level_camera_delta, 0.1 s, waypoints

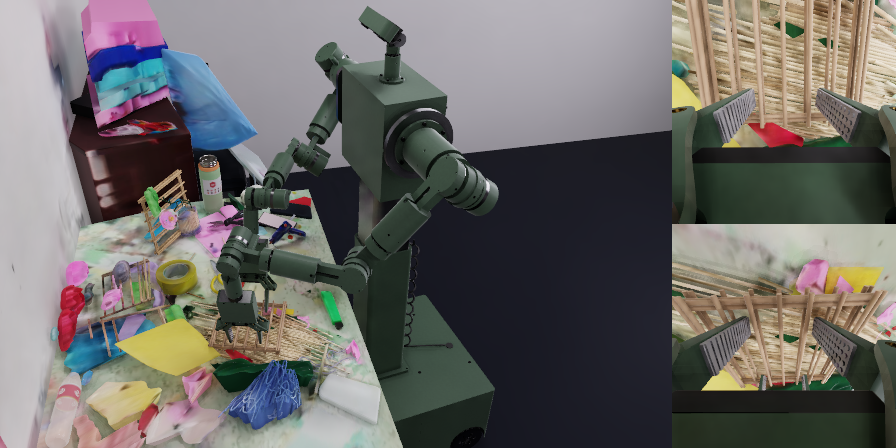R -248 1245 1372, -2 95 -31, 100 0 -7, 74. L -251 1242 1245, 1 96 26, 100 0 -5, 74. Base. Head 0 52. Camera 1288, 0 56 83, 100 0 0

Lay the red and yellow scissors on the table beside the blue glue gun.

R502493502499499499502 L502492500500500500502 B500500500 E500499
